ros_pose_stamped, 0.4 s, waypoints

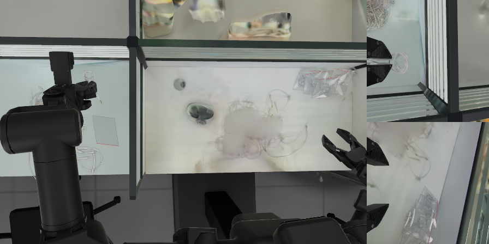R 307 -368 172, 65 27 -71, 38 -93 -1, 64. L 480 559 371, 37 -1 -93, -1 -100 0, 11. Camera 378 314 1162, -2 -6 -100, -1 -100 6
right_pose: {position: {x: 0.3070, y: -0.3681, z: 0.1717}, orientation: {x: -0.908, y: -0.177, z: -0.373, w: 0.076}}
right_gripper: {position: 0.0644}
left_pose: {position: {x: 0.4799, y: 0.5594, z: 0.3706}, orientation: {x: 0.982, y: -0.007, z: 0.187, w: 0.003}}
left_gripper: {position: 0.0114}

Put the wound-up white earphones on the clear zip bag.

right_gripper: {position: 0.0645}
left_pose: {position: {x: 0.4038, y: 0.5840, z: 0.2180}, orientation: {x: 0.999, y: 0.017, z: 0.048, w: -0.001}}
left_gripper: {position: 0.0000}
